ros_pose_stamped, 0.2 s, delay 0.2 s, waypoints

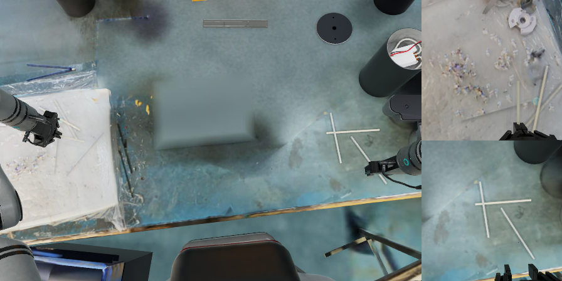R 223 -362 91, 0 0 -100, -11 -99 0, 34. L 410 396 48, 1 2 -100, 94 -34 1, 3. Camera 148 -18 840, 24 3 -97, -10 -99 -6
right_pose: {position: {x: 0.2230, y: -0.3620, z: 0.0907}, orientation: {x: 0.999, y: -0.053, z: -0.001, w: 0.002}}
right_gripper: {position: 0.0339}
left_pose: {position: {x: 0.4095, y: 0.3960, z: 0.0484}, orientation: {x: -0.820, y: -0.573, z: -0.010, w: 0.004}}
left_gripper: {position: 0.0032}

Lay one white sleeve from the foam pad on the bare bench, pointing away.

right_pose: {position: {x: 0.2381, y: -0.3547, z: 0.0838}, orientation: {x: 0.998, y: -0.057, z: -0.001, w: 0.002}}
right_gripper: {position: 0.0141}
left_pose: {position: {x: 0.3963, y: 0.3350, z: 0.0504}, orientation: {x: -0.875, y: -0.484, z: -0.007, w: 0.003}}
left_gripper: {position: 0.0000}
